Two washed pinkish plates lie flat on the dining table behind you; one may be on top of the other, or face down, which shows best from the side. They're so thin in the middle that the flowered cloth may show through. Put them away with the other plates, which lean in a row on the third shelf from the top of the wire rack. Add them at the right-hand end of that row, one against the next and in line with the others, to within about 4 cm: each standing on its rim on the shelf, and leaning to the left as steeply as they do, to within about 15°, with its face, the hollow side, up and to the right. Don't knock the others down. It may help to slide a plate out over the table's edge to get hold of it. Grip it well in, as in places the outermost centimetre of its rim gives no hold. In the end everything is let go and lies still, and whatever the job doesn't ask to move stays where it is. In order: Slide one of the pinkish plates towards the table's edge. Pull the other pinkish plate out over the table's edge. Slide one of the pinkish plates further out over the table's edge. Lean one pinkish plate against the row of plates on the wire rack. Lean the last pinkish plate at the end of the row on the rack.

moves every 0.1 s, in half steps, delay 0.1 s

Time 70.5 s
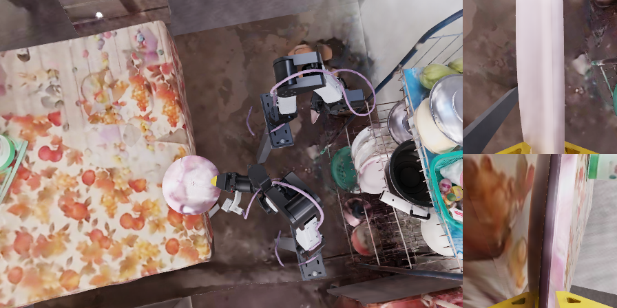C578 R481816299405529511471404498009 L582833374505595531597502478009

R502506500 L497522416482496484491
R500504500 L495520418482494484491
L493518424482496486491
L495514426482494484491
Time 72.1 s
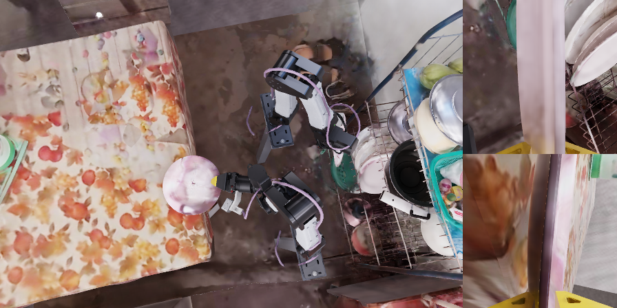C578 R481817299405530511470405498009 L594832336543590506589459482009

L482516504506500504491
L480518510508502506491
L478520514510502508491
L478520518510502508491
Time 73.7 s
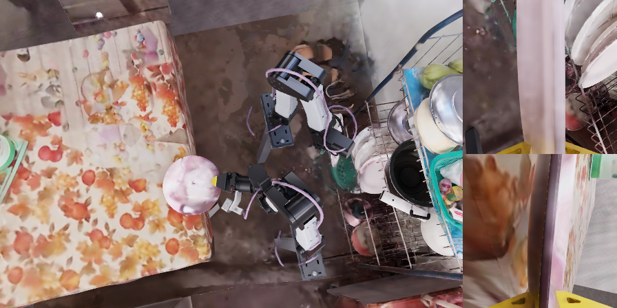C578 R481817299405530511470405498009 L591834336541591508590461480009

hold
L502516474498510496491
L502534450498520496491
L503536446496520496491
L507536438492520492491
L511532426488522486491
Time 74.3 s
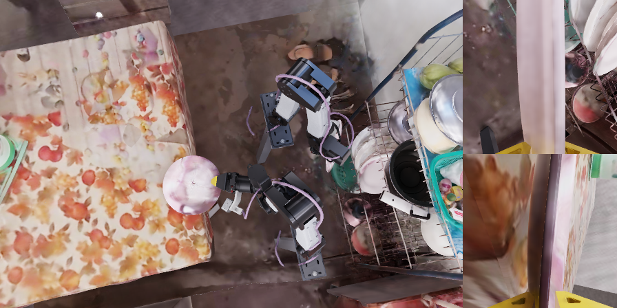C578 R481817299405530511470405498009 L589840332540591506588463470009

L509528432488520488491
L511530428486520486491
L513528422484520484491
L511524430486518484491
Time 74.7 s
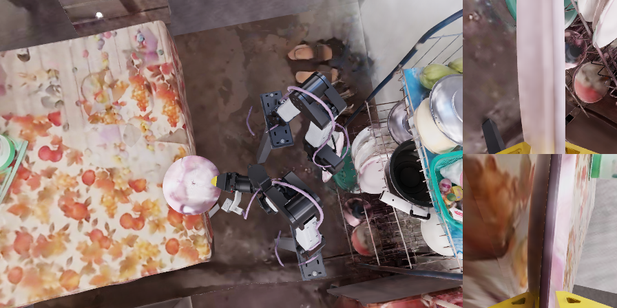C578 R481817299405530511470405498009 L588846323543590499582460460009

L517524422486518482491
L529522412484518476491
L529514424484514478491
L537514424484514474491
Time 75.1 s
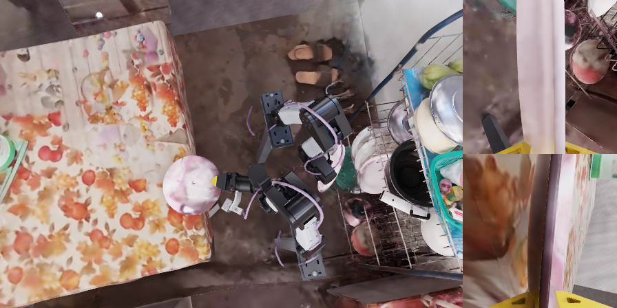C578 R481817299405530511470405498009 L587853314547588492575456451009

L547516426486514470491
L559528429490516464491
L565528435492516460491
L573518447492512456491
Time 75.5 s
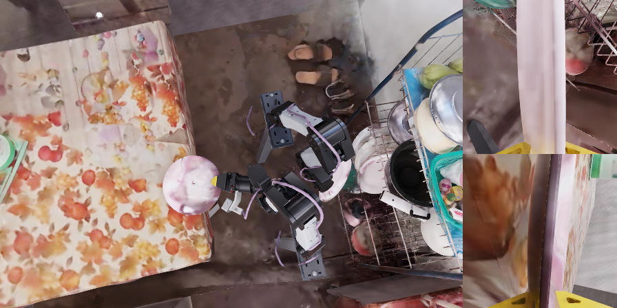C578 R481817299405530511470405498009 L591859306555583486566448446009

L580510453492508454491
L576502457490506456491
L570498463490504456491
L552500471492504460491
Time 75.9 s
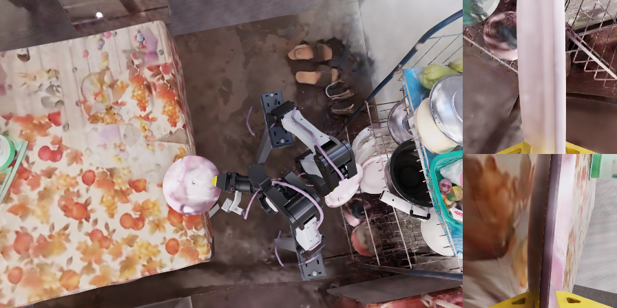C578 R481817299405530511470405498009 L599865301567573483552438441009

L538504474492504462491
L510512474496506468491
L488518470498510472491
L478518470500512480491
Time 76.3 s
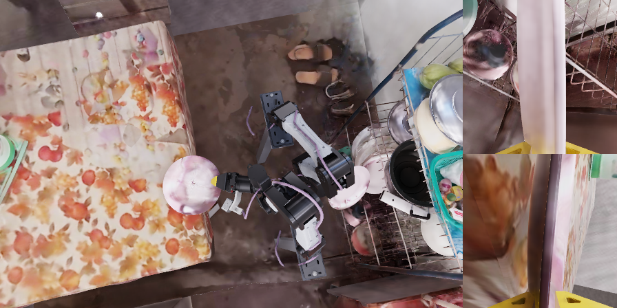C578 R481817299405530511470405498009 L603869300575564482543433439009

L480516478500512486491
L520504494498504490491
L554496503496502492491
L582488507494500492491
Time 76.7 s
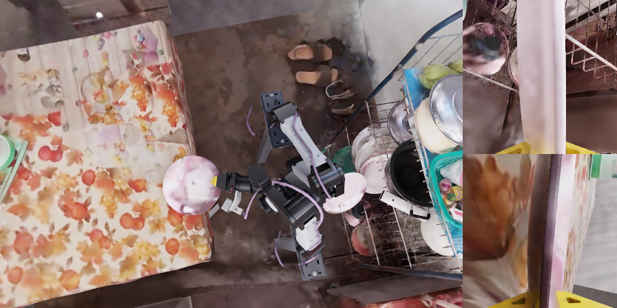C578 R481817299405530511470405498009 L599873296577560478533433434009

L592486507494502496491
L562490495494506496491
L562492489494510498491
L570492489496512500491
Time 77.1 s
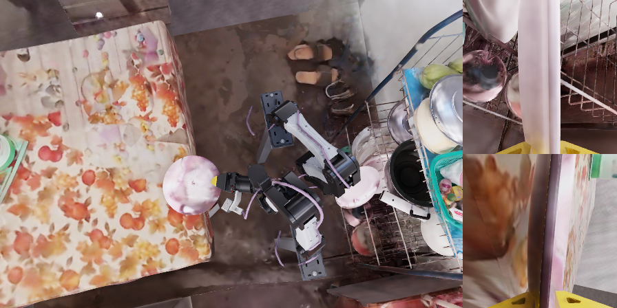C578 R481817299405530511470405498009 L612872301579558482535432435009

L556492487496512500491
L564496493498508498491
L570500489498508498491
L558498485498510498491
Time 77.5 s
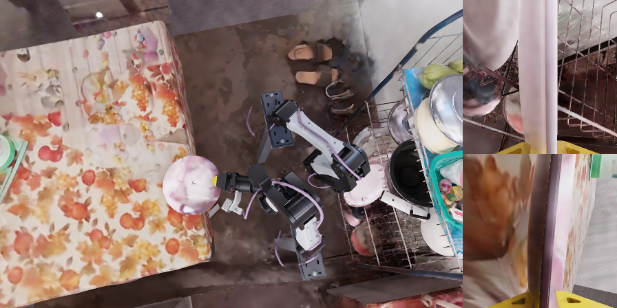C578 R481817299405530511470405498009 L621873302580558482534432435009

L566504491500508496491
L568510499502506494491
L578520497502504490491
L576532503504502488491
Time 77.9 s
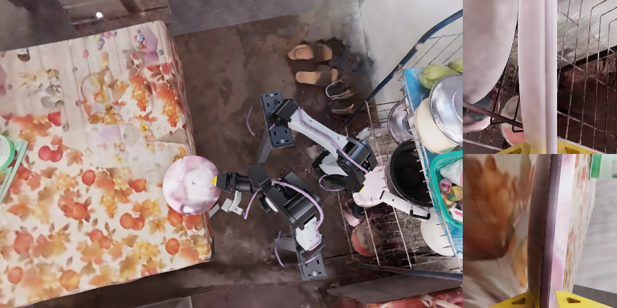C578 R481817299405530511470405498009 L630874302580558483533434433009

L560546513508502492491
L550548516510502492491
L542544518510502490491
L536536518506504488491
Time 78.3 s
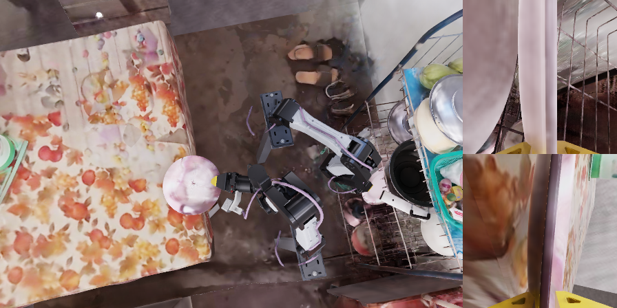C578 R481817299405530511470405498009 L642881305583554487531435431009

L524522514504504488491
L520516514502504488491
L522508506498504486491
L522506504496504486491
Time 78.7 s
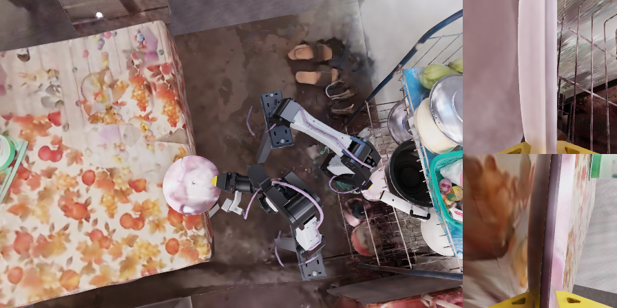C578 R481817299405530511470405498009 L644887308584553490530439427009

L516508506494502488491
L510512504494502492491
L506512502494502494491
L504516502494502496491
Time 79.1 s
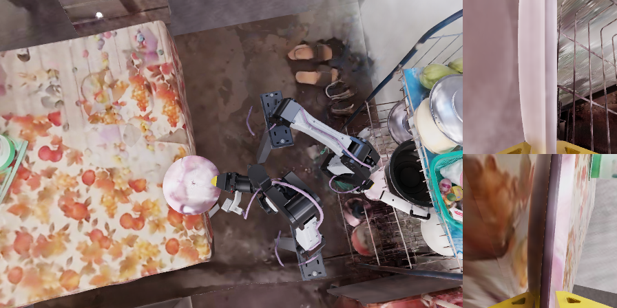C578 R481817299405530511470405498009 L647888308586550490528437427009

L500522504494504496491
L500524504494504496491
L496522504494504498491
L494518504
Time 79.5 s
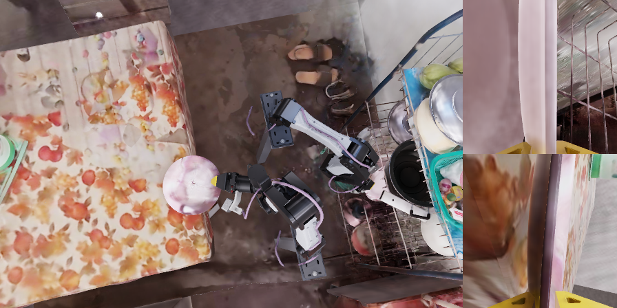C578 R481817299405530511470405498009 L648889308587548489526436428009

L494516504
L494516504
L494516504
L494516502
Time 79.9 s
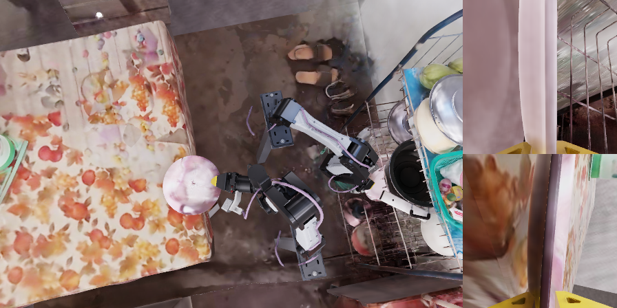C578 R481817299405530511470405498009 L648889308588547488525434429009

L494514500
L492512500
L492512500
L494510502
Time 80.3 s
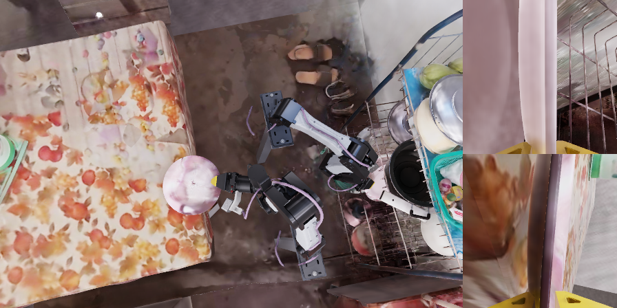C578 R481817299405530511470405498009 L648890308588546487524433430009

L494510500
L494510502
L494510500
L494510500
L494510500
L494508502
L494508502
L494508502
L494508502
L496508502
L496506502
L496506500
L496506500
L496506502
L496506502
L496504502
L496506500
L496504502
L496504502
L496504502
L498506496
L500506490
L500506486500500502491
L502506482498500502491
L502506482
L502506484
L500506482
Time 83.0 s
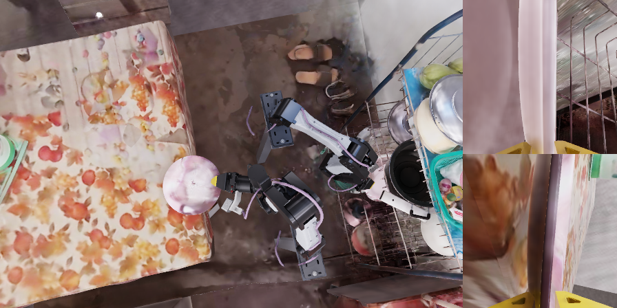C578 R481817299405530511470405498009 L648890308588546488525433430009

L500504482
L500504482
L500504482
L502504482
L500504482
L502504482
L502504482
L500504482
L500504482
L502504482
L500504490500502502514
L498504496500502502509
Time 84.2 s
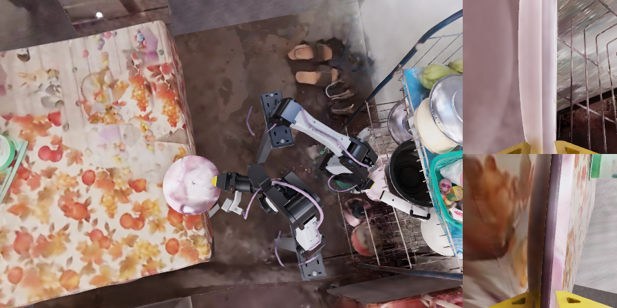C578 R481817299405530511470405498009 L648890308588546488526433431009

L500500494498502500506
L510484496494498492500
L500482494492498492500
L490480492492498492500
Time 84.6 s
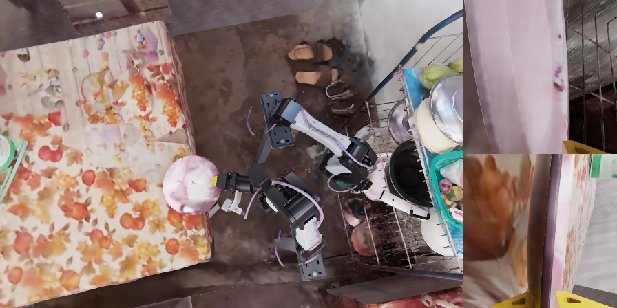C578 R481817299405530511470405498009 L646893308586550488526436428017

L480480490492496492500
L472478486492496492500
L470478486492496492500
L470476484490496492500
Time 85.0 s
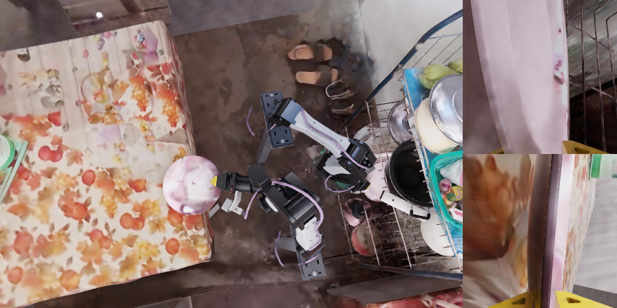C578 R481817299405530511470405498009 L644893308586550487526437427017

L482466486488494488500
L488458490486490486500
L484436490486488482500
L488406486482486476500
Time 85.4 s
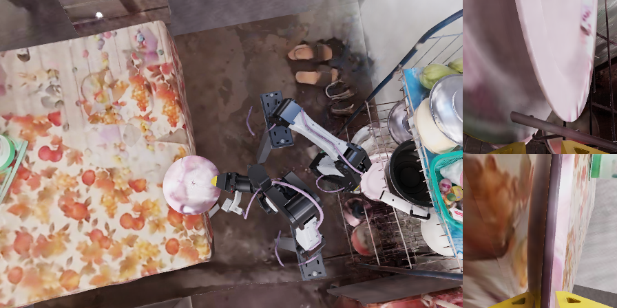C578 R481817299405530511470405498009 L633898308580558486528443423017

L490380490482486474500
L502352484480484470500
L544350468474484462500
L572366451468484456500
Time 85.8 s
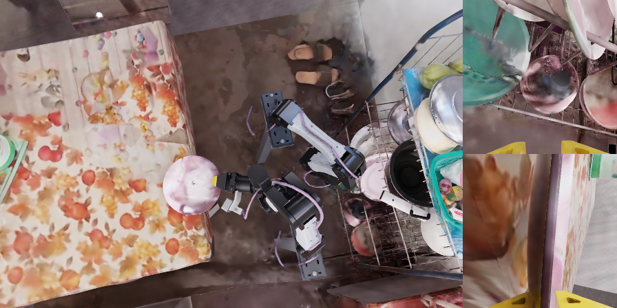C578 R481817299405530511470405498009 L616898315572568491533454417017

L558372463472484460500
L530362484478484468500
L532368484480484468500
L554384467474484464500
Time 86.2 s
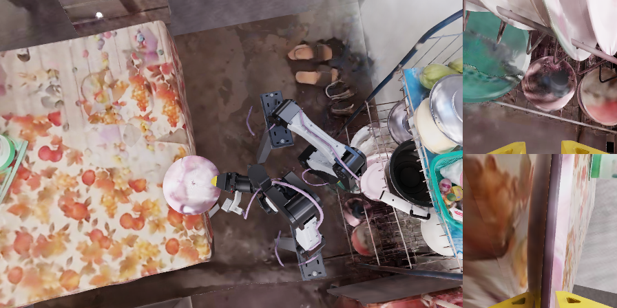C578 R481817299405530511470405498009 L613890316572569492534456417017

L572408455472484460500
L570414457472486462500
L568416457472486462500
L568416457472486462500
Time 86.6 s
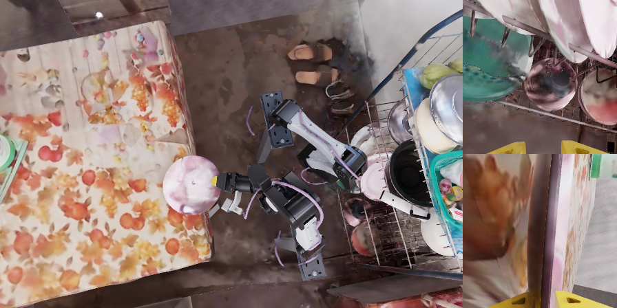C578 R481817299405530511470405498009 L612886317572569494534456417017

L564420459474488464500
L552432465476492470500
L534452478482496478500
L518472488488498486500
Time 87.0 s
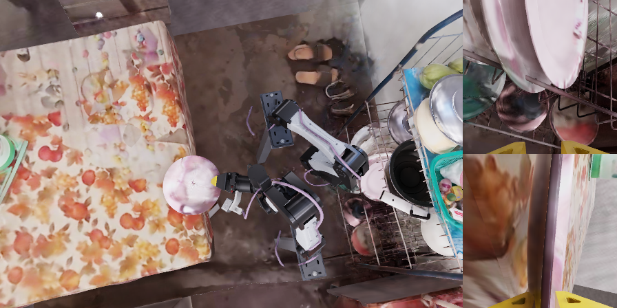C578 R481817299405530511470405498009 L618879313580560493533446422017

L510484492492500492500
L506492496496500496500
hold
hold
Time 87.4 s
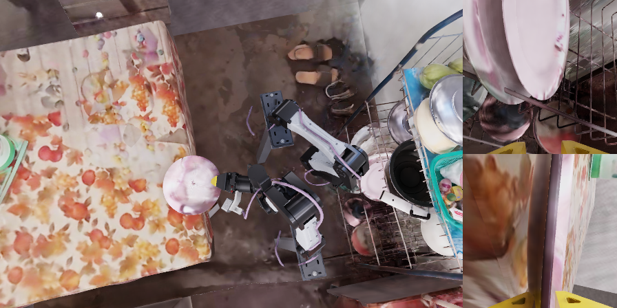C578 R481817299405530511470405498009 L620876312583555491531442425017

hold
L498504502
L498504500
L498504500
L498504500
L498504500
hold
L498504500
R506480516492512502492 L486498528504502514500
R512462532484522502492 L475490556506502526500
R512454536482526504492 L471488560506502528500
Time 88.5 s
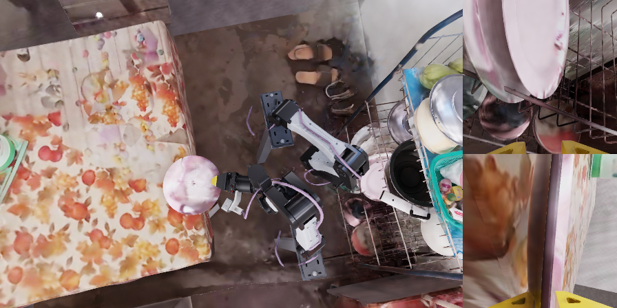C578 R482816299405530512470405501009 L619876313581558491532443425017

R518450542480530504492 L473482560504502530500
R524460540474534502492 L467484554504506532500
R526470536472532500492 L461486552504508534500
R530474534472534500492 L457484560504508534500
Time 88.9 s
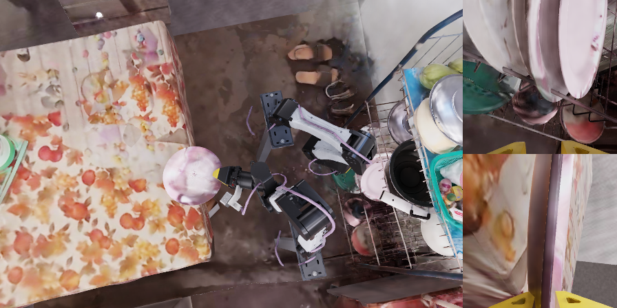C578 R484808305407528521474404511009 L615872325572569495542450424017

R532480532472534500492 L455486560502510536500
R534484528472532500492 L451486558502510534500
R538488524470534500492 L449482561500512534500
R542492522468536500492 L447480559498514532500
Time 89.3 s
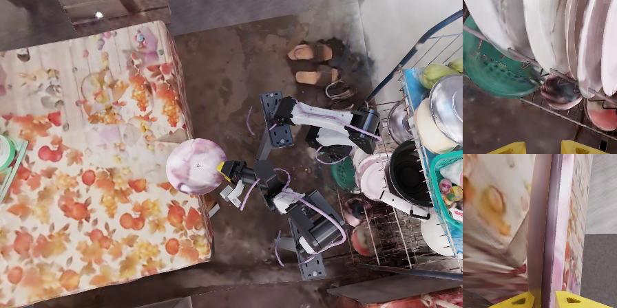C578 R487804309410530531477406525009 L611867336561579496550457425017

R540498516470534498492 L450482550496514530500
R546506514466536498492 L450480548494514526500
R550512512464538498492 L446478549492514526500
R544514510470532498492 L452486532492514522500
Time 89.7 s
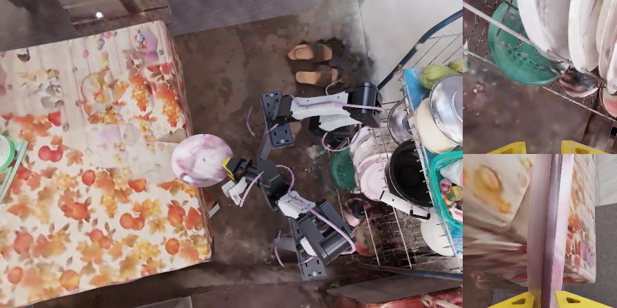C578 R492802311415534540483410540009 L606862347553585495554462425017

R548518506468534498492 L454482536490514518500
R552524503466538496492 L452480534486514516500
R562530499462542496492 L452470544484512512500
R564534497460544496492 L456464548482510508500
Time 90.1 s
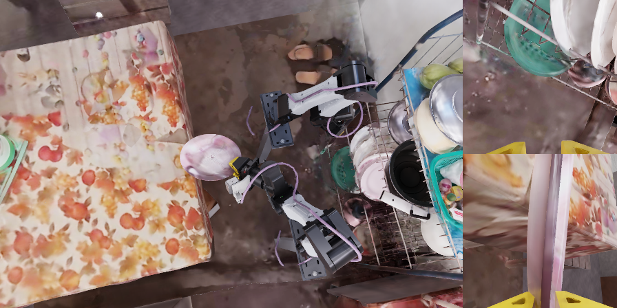C578 R497804312421541546488416554009 L603858355548587492556462427017

R568542493458546494492 L456464538482512504500
R568548489456546492492 L456464534480512500500
R572554485456546492492 L454462528480512496500
R574556483458546490492 L454460526480512492500
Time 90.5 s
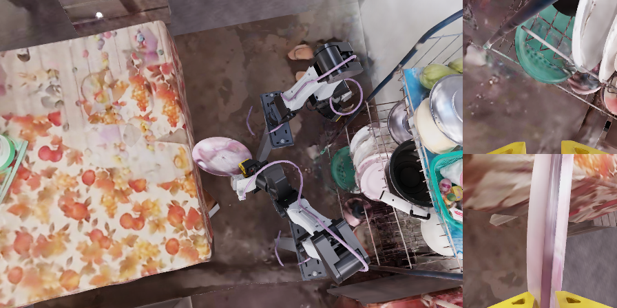C578 R506809311433553552500430571009 L599849370551586490559457432017

R576558481458548488492 L454454520482510488500
R576558479460546488492 L456450518484510484500
R580554477462548486492 L456446514486508480500
R584554475462548486492 L456444510488506476500
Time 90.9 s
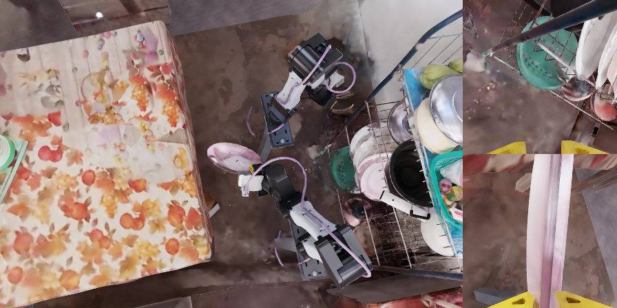C578 R515816309445565553511443581009 L593842379556582489559451436017

R584550473462548484492 L472460494488510482500
R586548473464546484492 L490476478488514488500
R588546471464546484492 L502490470488516492500
R588540473466546484492 L504492476490512494500
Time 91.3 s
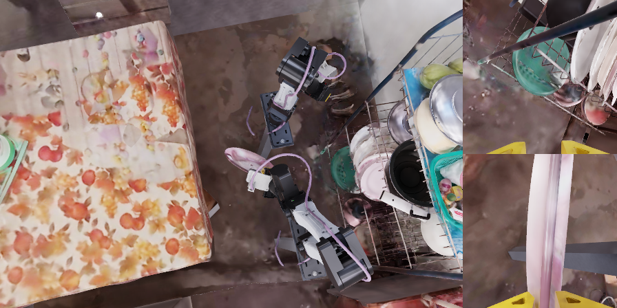C578 R526823306461577550527457586009 L587836384562578490557446438017

R586532473468548484492 L506492484492508494500
R584528473470548484492 L508492488494506494500
R584520477472548484492 L508494492496504494500
R584516483474550484492 L504496496
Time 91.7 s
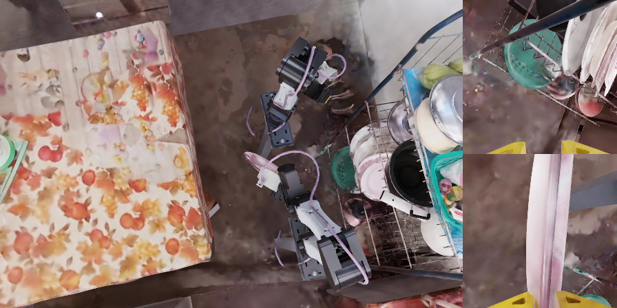C578 R540829302480588543546470584009 L587836381563576485553443437017

R586514485478550484492 L502498498
R588516485480552484492
R590514487484552484492
R588512493488554484492
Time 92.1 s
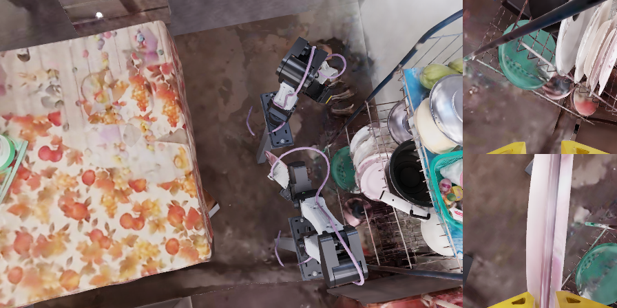C578 R552832301495593537565475572009 L588835381564575483551442437017

R588508503496552484492
R586506509502552484492
R588502517508552484492
R586500525514552484492
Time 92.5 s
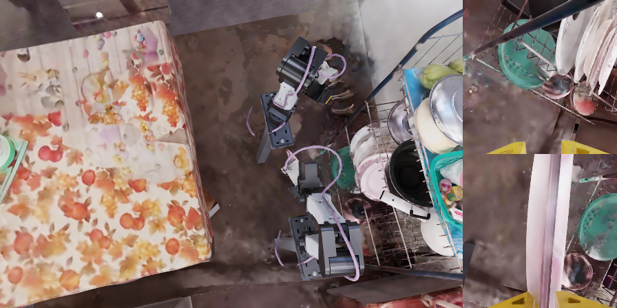C578 R565835300509594532580474553009 L588835381564575483551442437017

R586498533520552484492
R584496537522552482492
R562492531518538486492
R556490533520534486492
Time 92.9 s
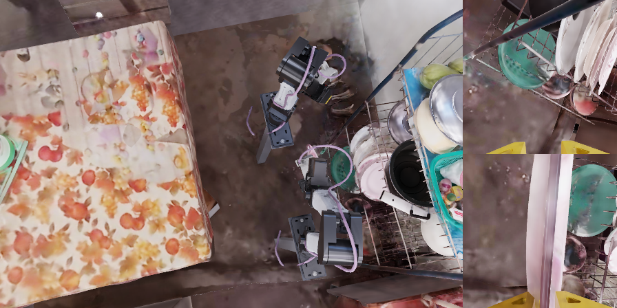C578 R576836303522591534589467530009 L588835380564575483552442437017

R554488535520532488492
R556492535520534488492
R544490528516526488492
R536488528514522488492
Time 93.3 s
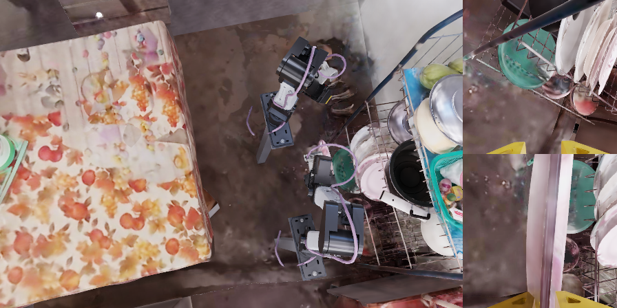C578 R582837307530588536592463515009 L588835380564575483552442437017

R532488526514520490492
R534490526512520490492
R534492522510520490492
R532492520510518490492
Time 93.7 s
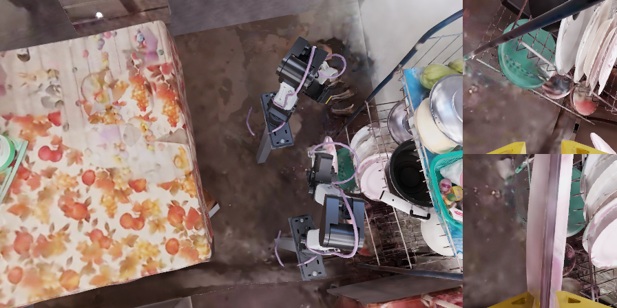C578 R585837310534586538592461506009 L588835380564575483552442437017

R532492520510518492492
R532492518510518492492
R528492516508516492492
R522490512506512492492
